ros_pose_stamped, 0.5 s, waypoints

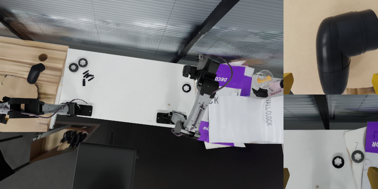R 275 -355 309, 48 -1 -88, -1 -100 0, 94. L -44 685 76, 0 2 -100, 98 -19 -1, 94. Camera 6 -6 1390, 10 -7 -99, 10 -99 8
right_pose: {position: {x: 0.2747, y: -0.3545, z: 0.3089}, orientation: {x: 0.969, y: -0.006, z: 0.245, w: 0.004}}
right_gripper: {position: 0.0940}
left_pose: {position: {x: -0.0440, y: 0.6853, z: 0.0758}, orientation: {x: -0.770, y: -0.638, z: -0.003, w: 0.007}}
left_gripper: {position: 0.0940}

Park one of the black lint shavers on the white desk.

right_pose: {position: {x: 0.2747, y: -0.3545, z: 0.3090}, orientation: {x: 0.969, y: -0.006, z: 0.246, w: 0.004}}
left_pose: {position: {x: -0.0456, y: 0.6759, z: 0.0262}, orientation: {x: -0.777, y: -0.629, z: 0.005, w: -0.006}}
